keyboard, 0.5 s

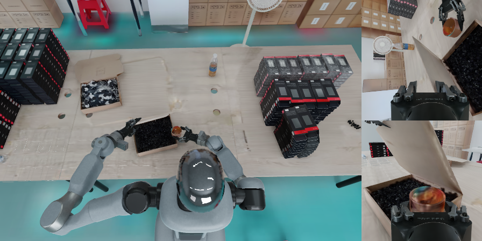R -54 1323 639, -84 31 44, 46 0 89, 72. L -259 1141 620, 48 47 74, -17 88 -45, 43. Camera 1437, -1 88 48, 100 1 0

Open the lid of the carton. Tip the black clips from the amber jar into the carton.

R> a52 r4 w20 i11 e5 l6 x14 L> x1
